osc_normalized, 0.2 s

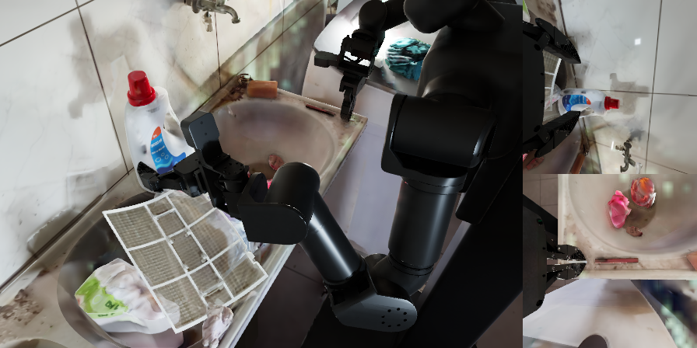R 291 -307 12, 0 1 -100, 0 -100 -1, 5. L 480 325 284, 93 -27 -26, -27 -96 1, 105. Camera 1 770 868, 34 -60 -72, -87 -49 0

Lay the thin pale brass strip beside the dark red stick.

[-0.002, 0.004, -0.001, 0.004, 0.001, 0.004, 0.68, 0.000, 0.000, 0.000, 0.000, 0.000, 0.000, -1.00]
